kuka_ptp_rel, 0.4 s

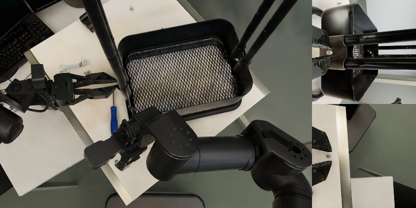R joints -64 -17 74 -121 3 62 81, 282 117 36, -25 36 -90, 82 57 0, 20. L joints -45 64 -57 -93 59 -4 -49, 496 126 102, 23 -95 -21, -97 -23 -1, 12. Camera 226 -4 806, 29 1 -96, 2 -100 0

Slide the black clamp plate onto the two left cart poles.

R: PTP_REL {A1 0.60, A2 -0.06, A3 -0.23, A4 -0.63, A5 0.02, A6 2.17, A7 -0.75}
R: GRIP(19.2)
L: PTP_REL {A1 0.47, A2 -0.07, A3 -0.02, A4 -0.17, A5 -1.84, A6 -2.06, A7 1.03}
L: GRIP(0.0)
